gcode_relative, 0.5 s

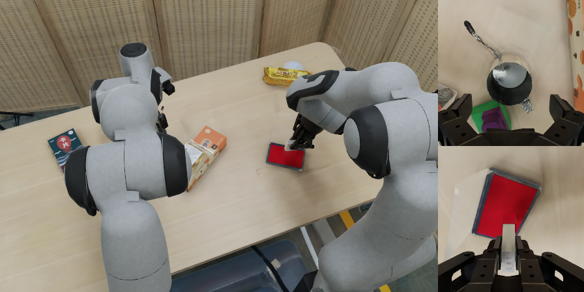R 444 -290 103, 6 35 -93, -98 21 1, 14. L 645 128 127, -1 -1 -100, -89 -45 1, 85. Camera -148 153 1219, 50 -16 -85, -31 -95 0

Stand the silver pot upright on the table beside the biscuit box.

T1 G91 G1 X-0.7 Y-0.3 Z-0.9 A0.0 B0.0 C0.0 S0.3
T2 G91 G1 X-0.4 Y0.5 Z-0.6 A0.0 B0.0 C0.0 S85.0
